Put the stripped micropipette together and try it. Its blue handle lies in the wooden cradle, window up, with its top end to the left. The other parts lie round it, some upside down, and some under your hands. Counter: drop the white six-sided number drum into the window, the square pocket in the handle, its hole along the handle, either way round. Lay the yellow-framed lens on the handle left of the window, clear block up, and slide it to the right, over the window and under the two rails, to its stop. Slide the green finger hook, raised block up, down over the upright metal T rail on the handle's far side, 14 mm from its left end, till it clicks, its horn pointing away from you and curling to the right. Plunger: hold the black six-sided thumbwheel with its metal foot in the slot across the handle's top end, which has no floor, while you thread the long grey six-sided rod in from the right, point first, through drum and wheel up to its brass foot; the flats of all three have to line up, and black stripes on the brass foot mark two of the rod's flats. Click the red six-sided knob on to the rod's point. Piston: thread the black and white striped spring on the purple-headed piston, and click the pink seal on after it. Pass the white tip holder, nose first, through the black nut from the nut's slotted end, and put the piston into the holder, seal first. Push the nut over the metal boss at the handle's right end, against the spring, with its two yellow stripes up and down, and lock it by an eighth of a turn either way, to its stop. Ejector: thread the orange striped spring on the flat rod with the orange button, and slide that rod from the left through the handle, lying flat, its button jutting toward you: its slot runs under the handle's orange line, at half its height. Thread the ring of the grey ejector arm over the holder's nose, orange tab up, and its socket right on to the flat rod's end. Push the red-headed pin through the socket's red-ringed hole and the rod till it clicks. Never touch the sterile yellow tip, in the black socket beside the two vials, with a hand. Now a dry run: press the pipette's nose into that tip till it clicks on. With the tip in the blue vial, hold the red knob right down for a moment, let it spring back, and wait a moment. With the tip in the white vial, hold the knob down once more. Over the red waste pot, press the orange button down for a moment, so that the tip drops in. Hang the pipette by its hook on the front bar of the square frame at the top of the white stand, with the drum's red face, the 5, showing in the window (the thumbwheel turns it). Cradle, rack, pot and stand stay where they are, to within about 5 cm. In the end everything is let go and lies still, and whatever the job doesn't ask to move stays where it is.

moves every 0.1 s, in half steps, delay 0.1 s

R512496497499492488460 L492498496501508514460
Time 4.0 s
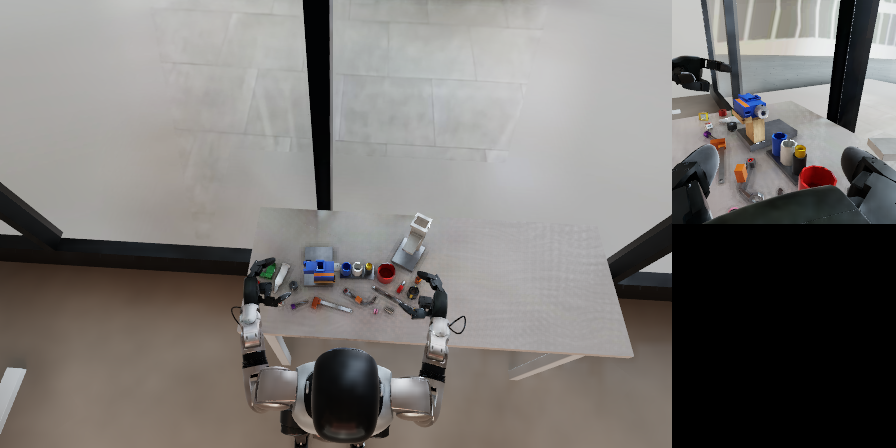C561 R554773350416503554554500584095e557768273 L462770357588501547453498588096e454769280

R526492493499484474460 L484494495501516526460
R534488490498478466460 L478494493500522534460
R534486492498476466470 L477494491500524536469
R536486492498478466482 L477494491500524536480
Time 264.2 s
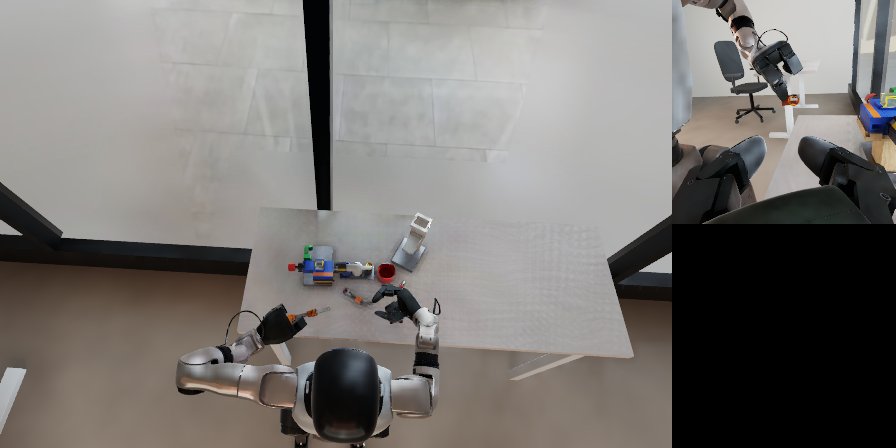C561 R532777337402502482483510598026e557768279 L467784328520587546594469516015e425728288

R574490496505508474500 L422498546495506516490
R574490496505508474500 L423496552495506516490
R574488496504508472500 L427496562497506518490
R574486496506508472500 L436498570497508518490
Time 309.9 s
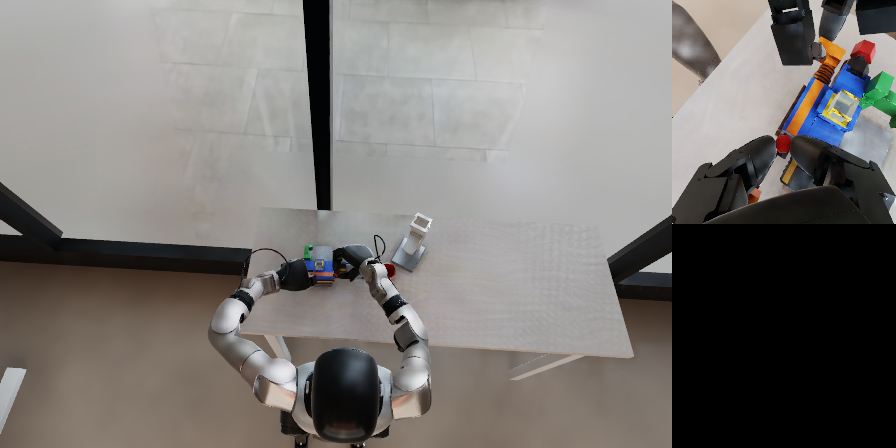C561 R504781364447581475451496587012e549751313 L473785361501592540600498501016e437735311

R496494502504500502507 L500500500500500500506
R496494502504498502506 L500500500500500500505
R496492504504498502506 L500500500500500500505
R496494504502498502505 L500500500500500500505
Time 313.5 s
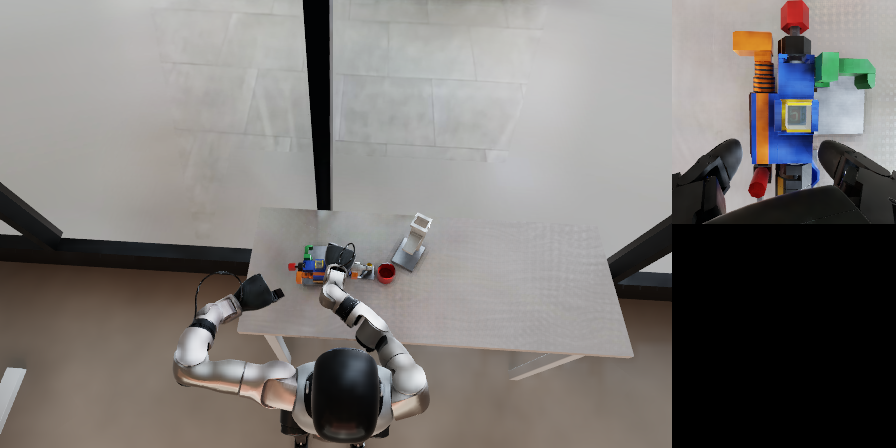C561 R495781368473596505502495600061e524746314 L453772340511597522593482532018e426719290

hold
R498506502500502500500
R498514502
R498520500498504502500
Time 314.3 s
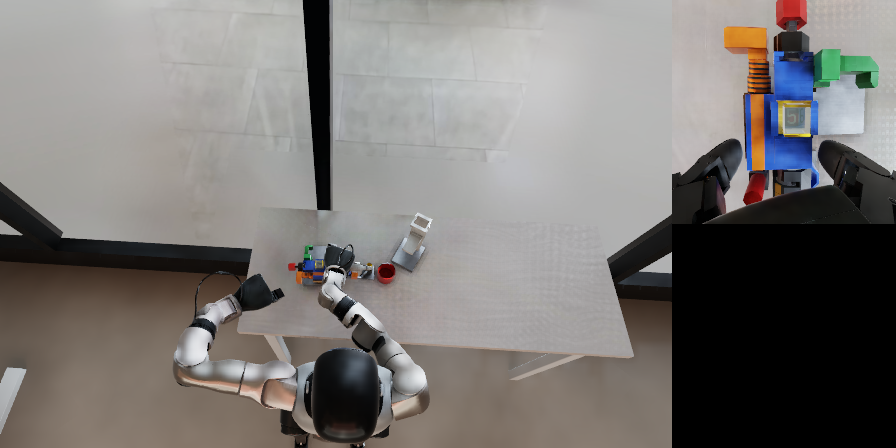C561 R495785369475597507503494600061e522745313 L453772340511597522593482532018e426719290

R498514498
R498510498
R498508498498502502473
R498504498498502502473
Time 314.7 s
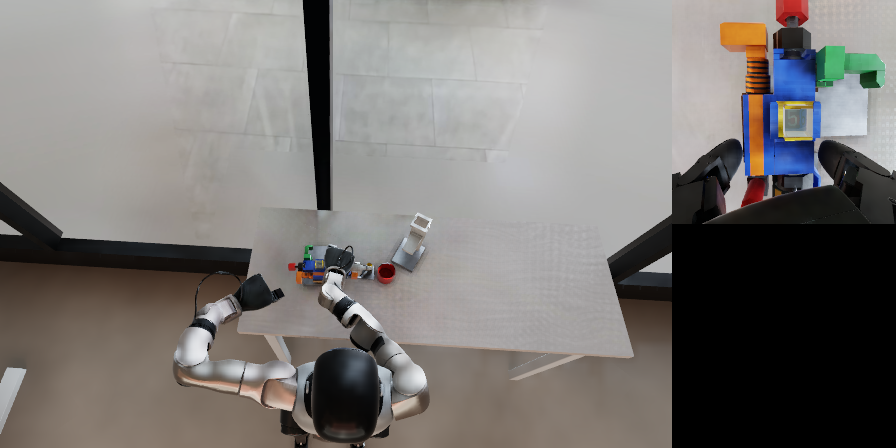C561 R495786369475597506503494600059e521745313 L453772340511597522593482532018e426719290

R498502498498502502482
R496502498500500502486
R498502498500500502486
R498502498500500502486
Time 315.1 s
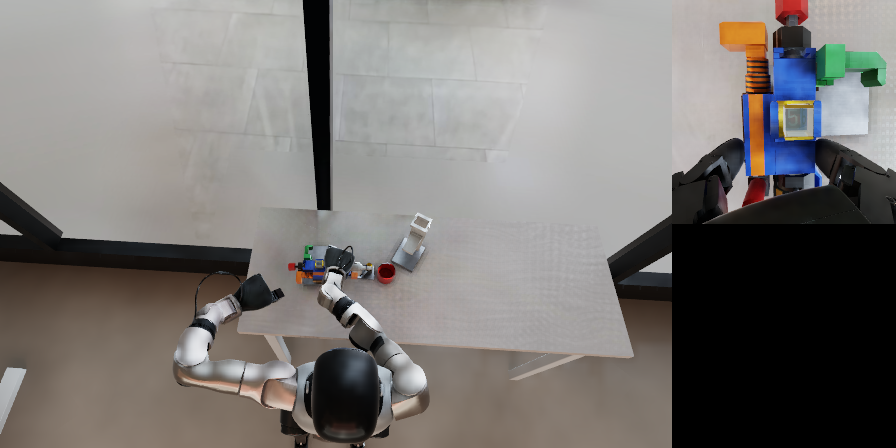C561 R495786369475597506504494600054e520745313 L453772340511597522593482532018e426719290

R496502498
hold
hold
hold
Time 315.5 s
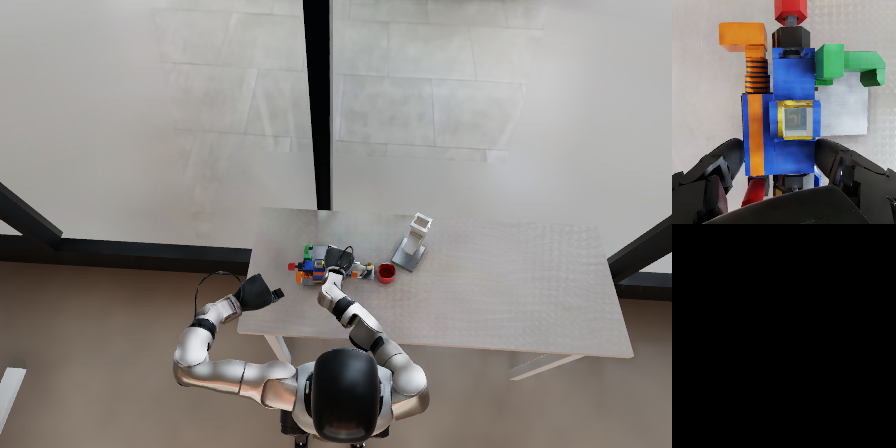C561 R495786369474596507504494600054e521745313 L453772340511597522593482532018e426719290

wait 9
R500498498
R500492498
R498484498
R500478498498500500488
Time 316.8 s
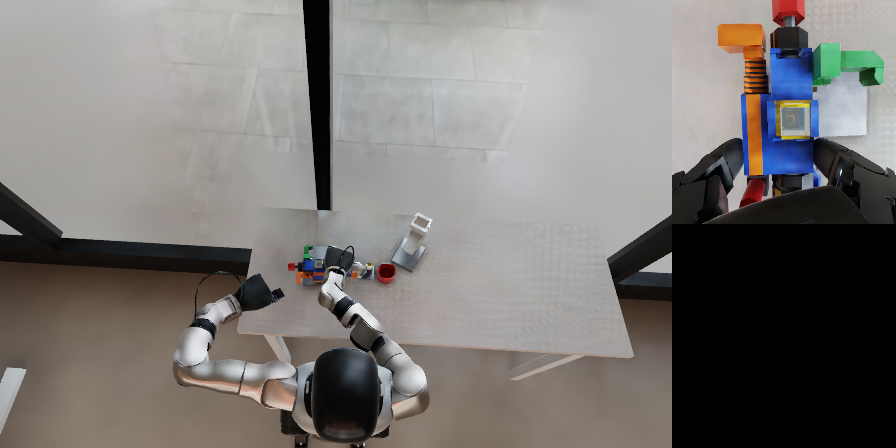C561 R495786369473596507504494600052e522745313 L453772340511597522593482532018e426719290

R502466500501500514488
R504456502504500528488
R508448506506500538490
R511442509508500542490
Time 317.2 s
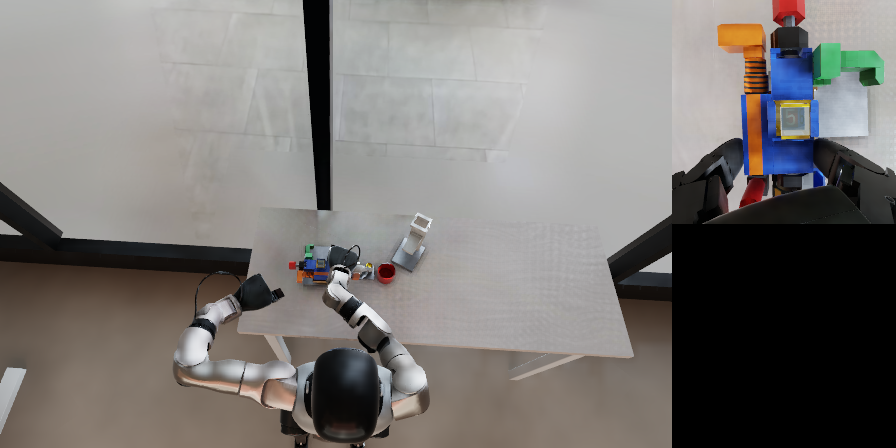C561 R497781368461592505506497600052e528749313 L453772340511597522593482532018e426719290

R513442509506500544490
R514446507505500546490
R518448507505500546490
R519448509507500548490
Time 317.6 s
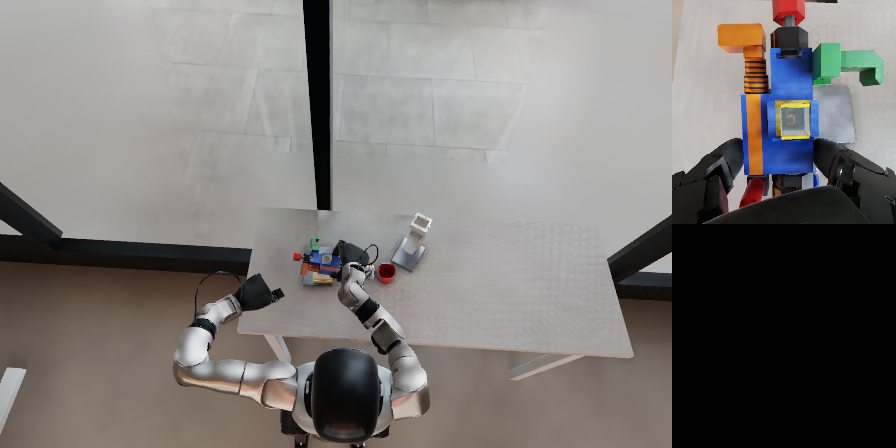C561 R500775369440580506508498600052e536753312 L453772340511597522593482532018e426719290

R523450509507500548490
R525450509507500548490
R529452510507500548490
R531454510507498548490
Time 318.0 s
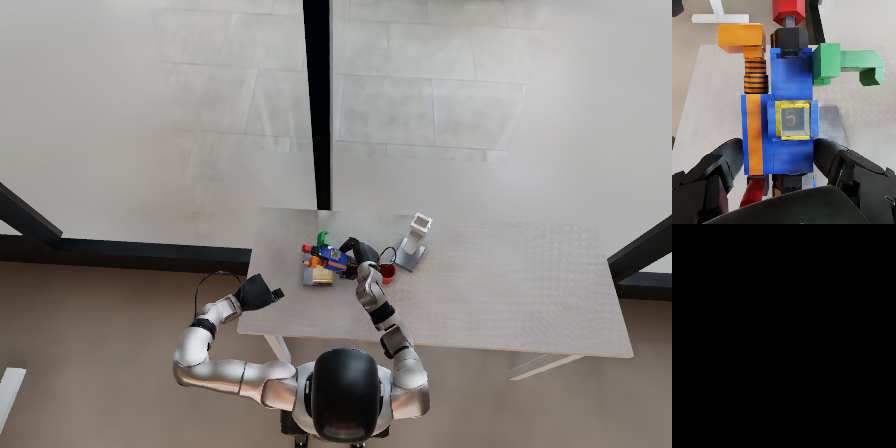C561 R506770370422562508510499599052e542756309 L453772340511597522593482532018e426719290

R533456510507498548490
R535456510507500548490
R535456510509500548490
R535460508509498548490
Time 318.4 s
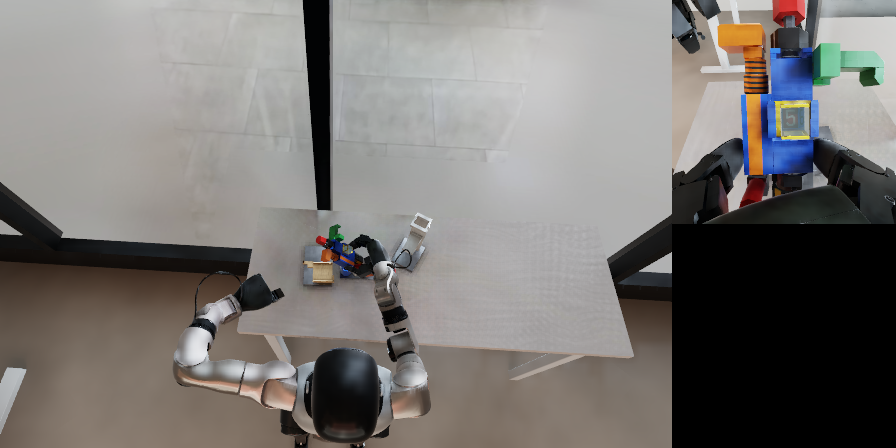C561 R511766371410542510512501599052e545758307 L453772340511597522593482532018e426719290

R538464508507498548490
R540466508507498548490
R540468508507500548490
R540468508509500546490
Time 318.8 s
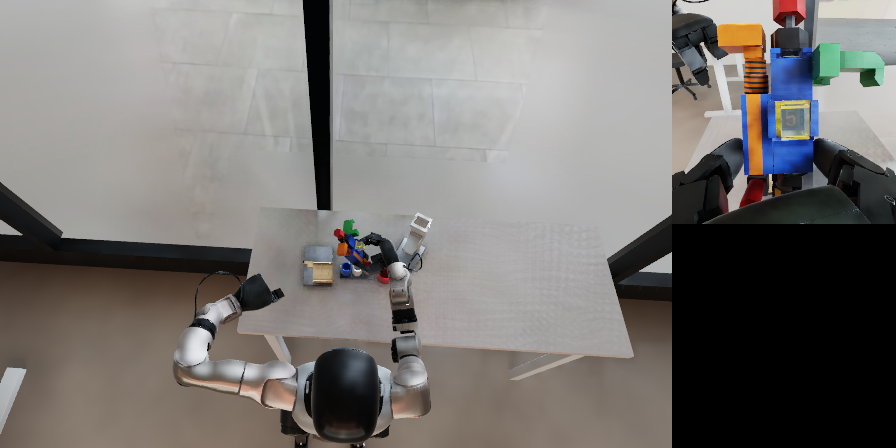C561 R519763373402514512513503599052e547759305 L453772340511597522593482532018e426719290

R528472504508498532490
R526476505508498530490
R524478503508498530490
R524476505508498530490
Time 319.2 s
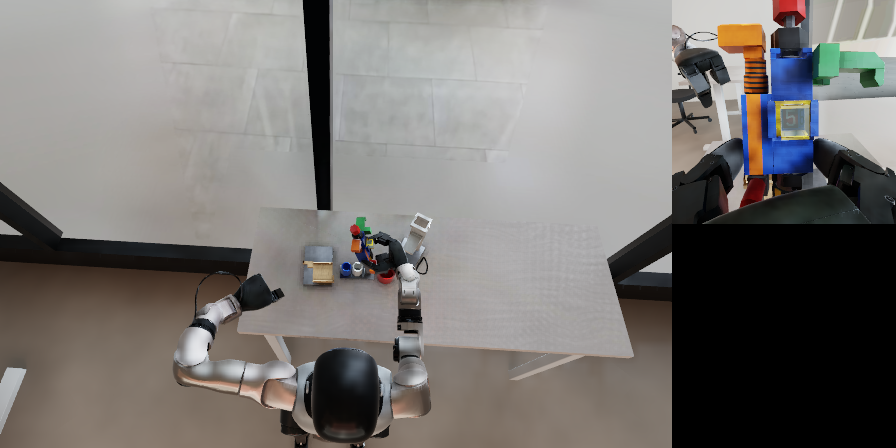C561 R523762374401499513513505599052e548759305 L453772340511597522593482532018e426719290

R520474503507498522490
R516478503507498520490
R514480503509498522490
R514484503509498524490
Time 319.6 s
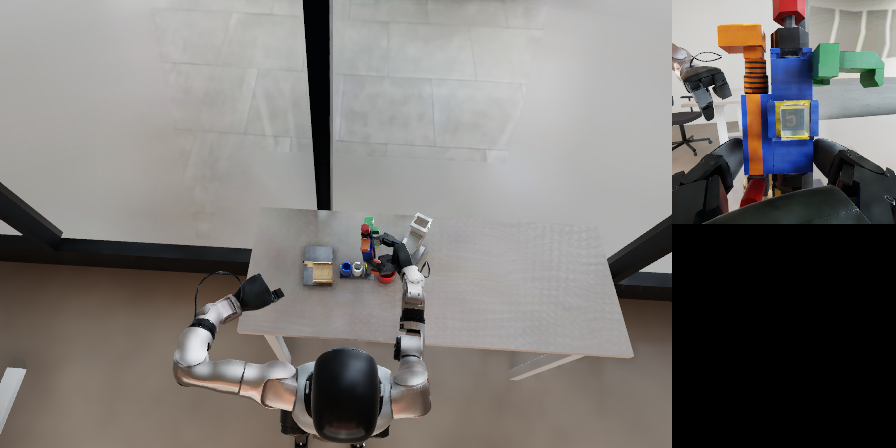C561 R527763374402487514513507599052e549759305 L453772340511597522593482532018e426719290

R514484503509498524490
R510482503509498520490
R506482504509498514490
R502480502508498508490
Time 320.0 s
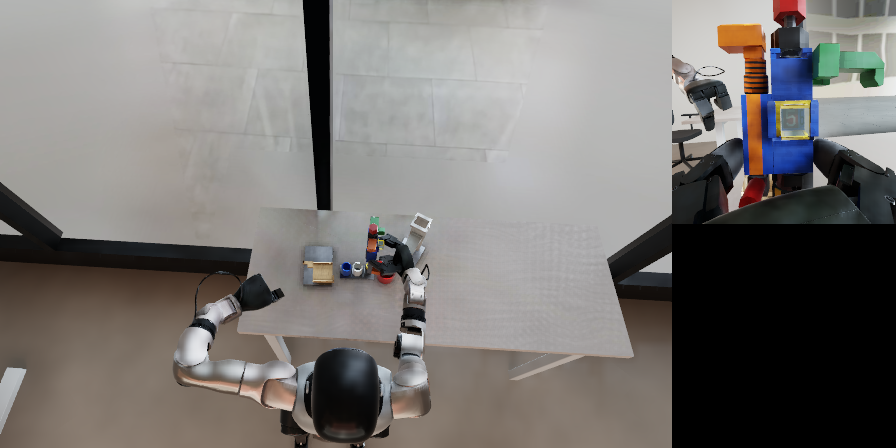C561 R529763374404477514513507599052e549759306 L453772340511597522593482532018e426719290

R500480502506498506490
R500480500506498506490
R500480500506498506490
R500482500506498504490
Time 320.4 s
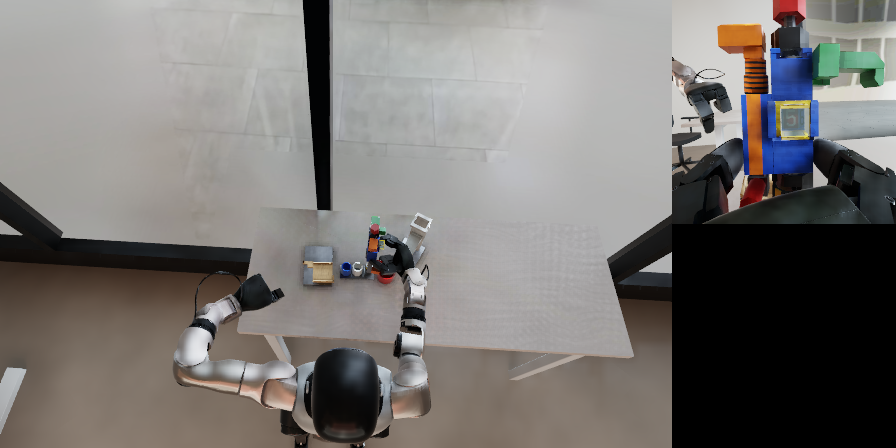C561 R529763374404475514513507599052e549758306 L453772340511597522593482532018e426719290

R502486502
R502490502
R502494502
hold
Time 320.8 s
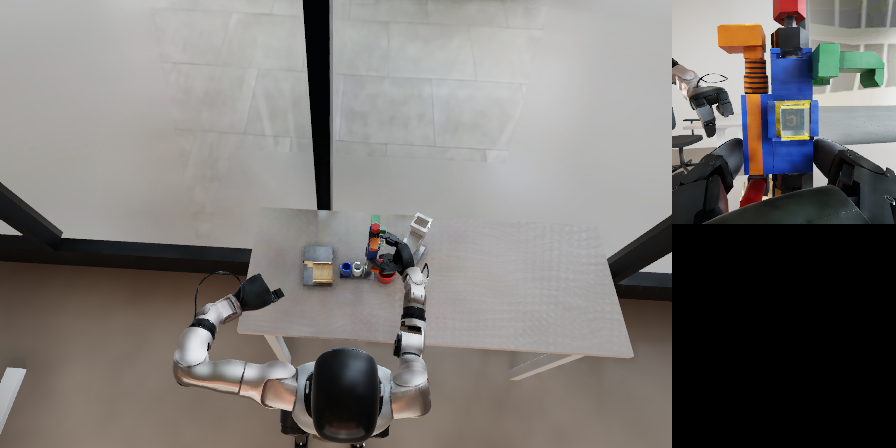C561 R529761374404474513512505599052e549758307 L453772340511597522593482532018e426719290

hold
hold
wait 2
R500502500500496500490
R502506502502492500490
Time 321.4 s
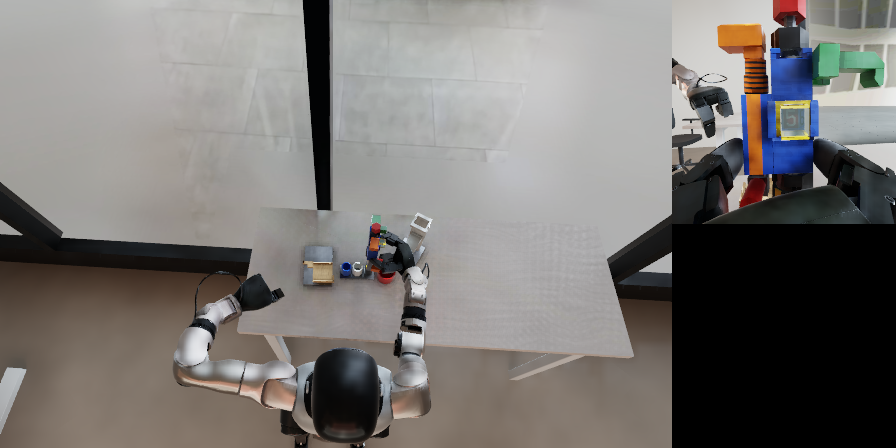C561 R529761375404474512512504599052e549758307 L453772340511597522593482532018e426719290

R502510502502494500490
R502514500
R500512498
R500504500
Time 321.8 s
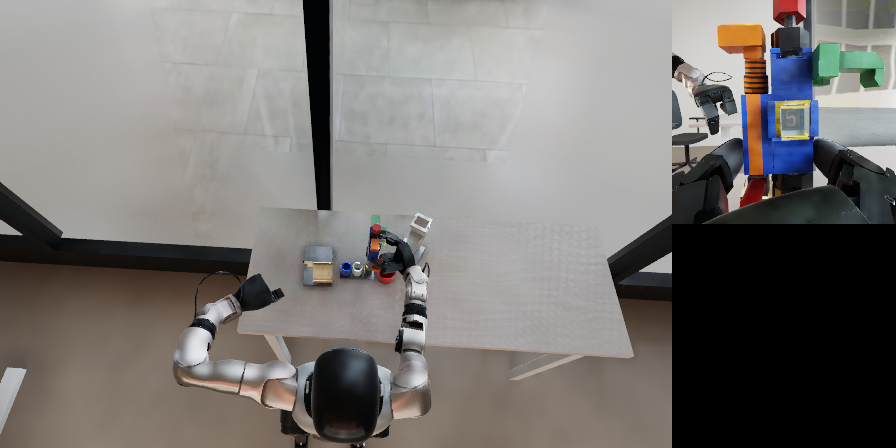C561 R530762375404474509509504600052e550756309 L453772340511597522593482532018e426719290

hold
hold
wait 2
R500504500
R500506502
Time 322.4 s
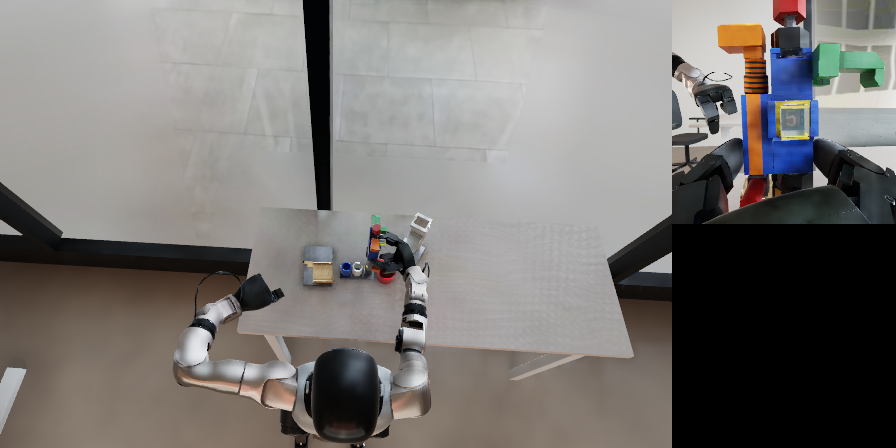C561 R530763375404473509509503600052e550756309 L453772340511597522593482532018e426719290

R500508502
R500508500
R500510498
R500510500
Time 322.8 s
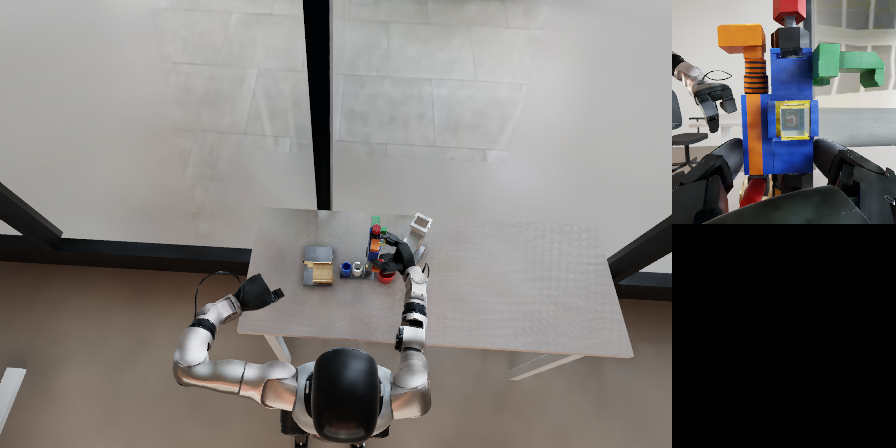C561 R530764375404473509509503600052e550755310 L453772340511597522593482532018e426719290

R500512500
R500512500
R500508498
R500506498
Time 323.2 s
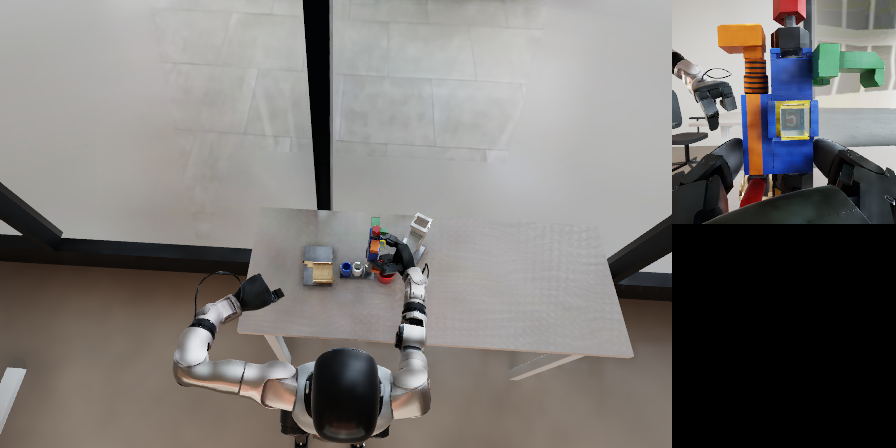C561 R530765375404473509509503600052e550754311 L453772340511597522593482532018e426719290

hold
R500504498
R500504500
hold
R500504498
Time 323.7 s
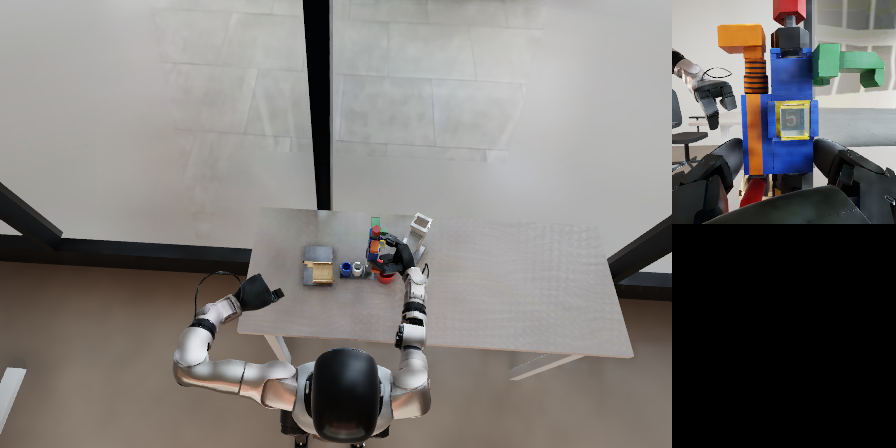C561 R530765375404474509509503600052e550754311 L453772340511597522593482532018e426719290

hold
hold
R498504500
R498504500
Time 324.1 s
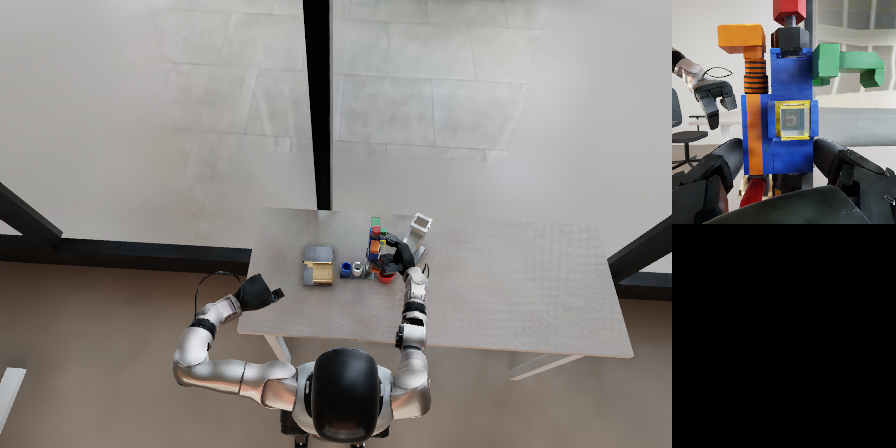C561 R530765375404474509509503600052e550754311 L453772340511597522593482532018e426719290

R500504500
hold
hold
R498502500
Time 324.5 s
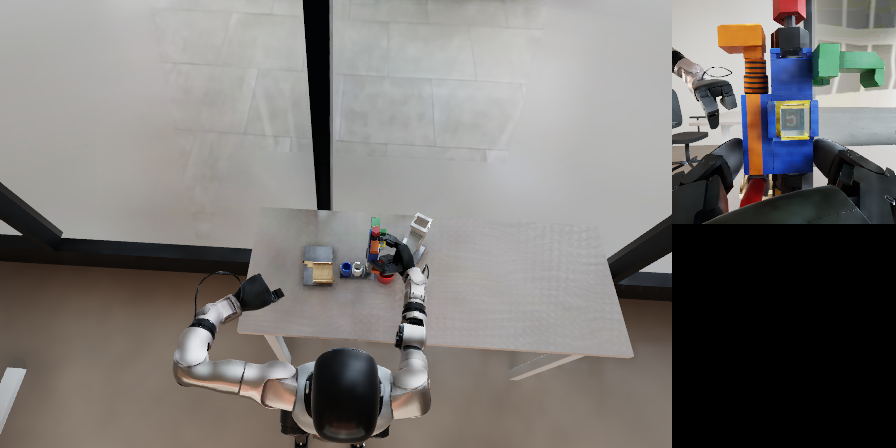C561 R530766375404474509509503600052e550754311 L453772340511597522593482532018e426719290

R498506500
R500508500
R500512500
R502512498
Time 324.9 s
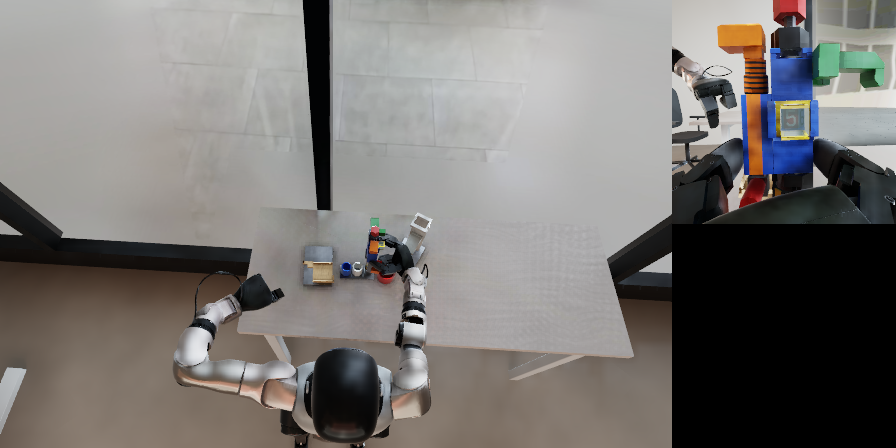C561 R529767375404474509509504600052e550752312 L453772340511597522593482532018e426719290

R502510498
R502508498
R502508500
R502506500
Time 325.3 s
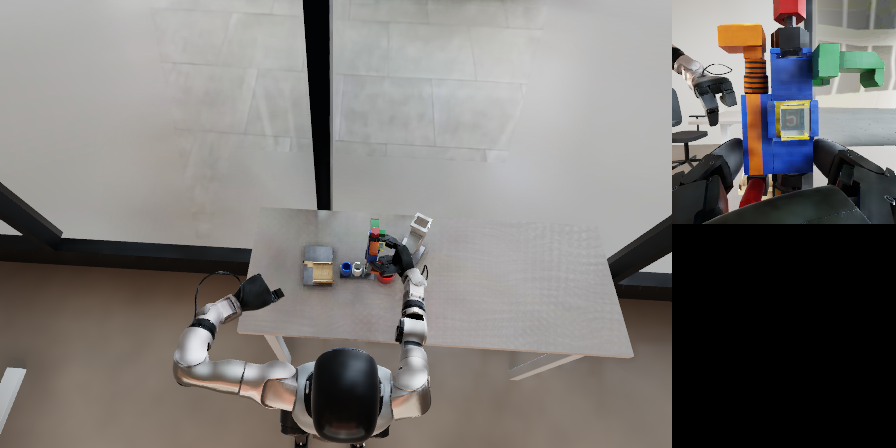C561 R529767375404474509509502600052e550750313 L453772340511597522593482532018e426719290

R502506500
R502506500
R502504500
R500504500
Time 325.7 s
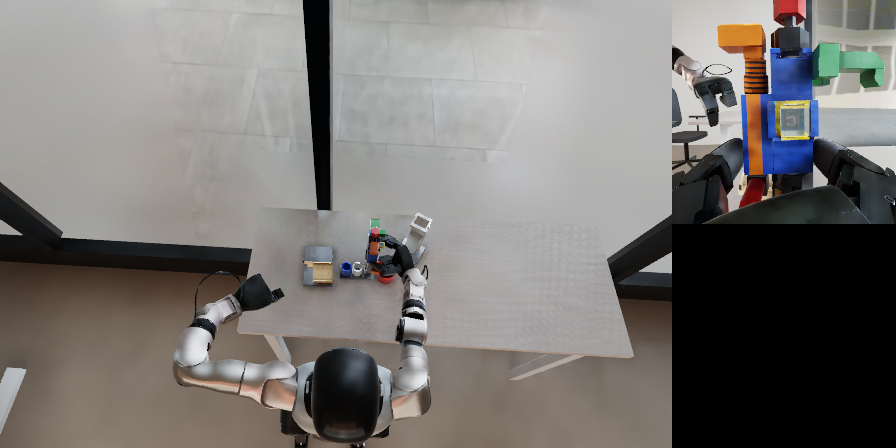C561 R530767375404473509509503600052e550750314 L453772340511597522593482532018e426719290

R500504500
R500504500
R500504500
hold
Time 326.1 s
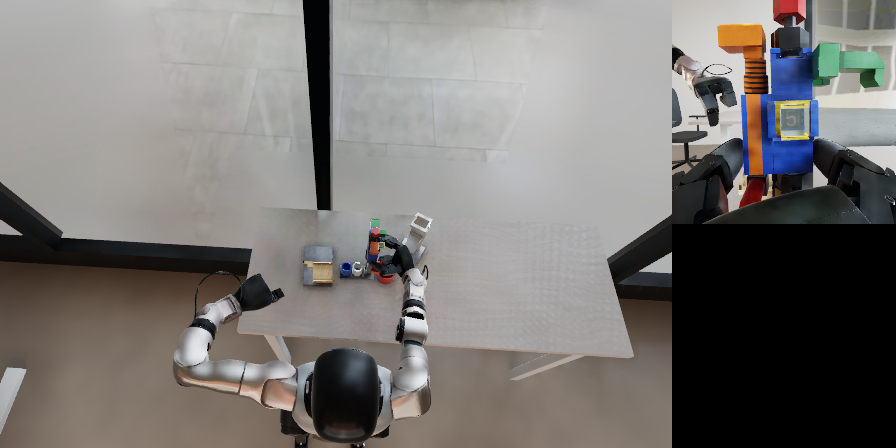C561 R530767375404474509509503600052e550750314 L453772340511597522593482532018e426719290

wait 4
R500486502502498502490 L508478508502498500480
R500484500500500500490 L508478508502498500480
R500468498e498548460 L519460513504498498489
R500436498e500552456 L533436522508496498500
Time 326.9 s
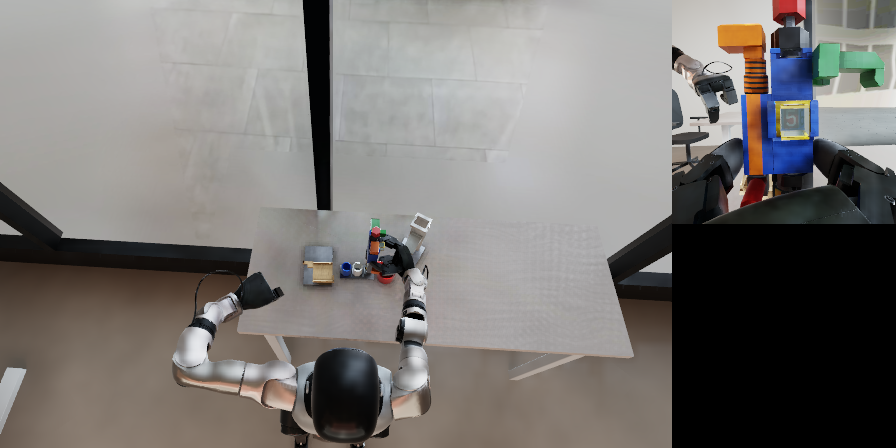C561 R530767375404474509509504600052e550751313 L453770341510597523593483533001e426718290

R496406500 L548408531510494497500
R494408502508498504490 L552410531508494498500
R492428500508498504490 L548420529506494498500
R494454498506498504490 L542432528506494498500
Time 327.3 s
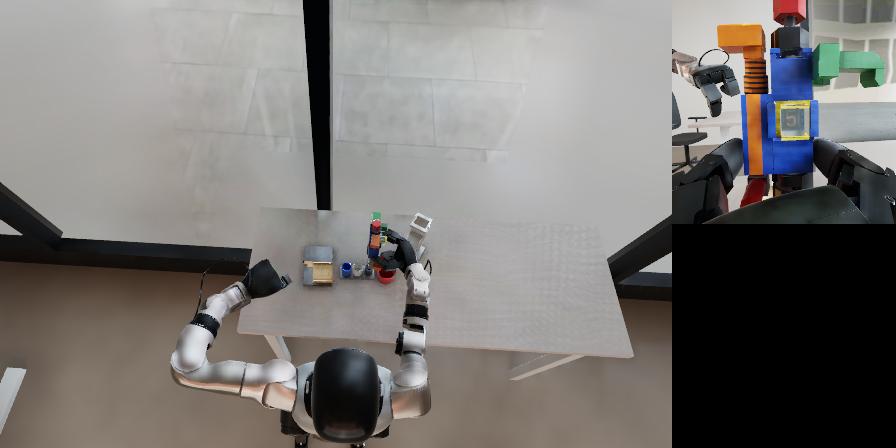C561 R530757375404476511510506599052e550757307 L460756345509596528592481535000e426715289

R486466499506498504490 L542434530506494496500
R478472499508498504490 L546434530506496496500
R474476499508498504490 L544436530508496498500
R464478498506498504490 L544436532508494498500
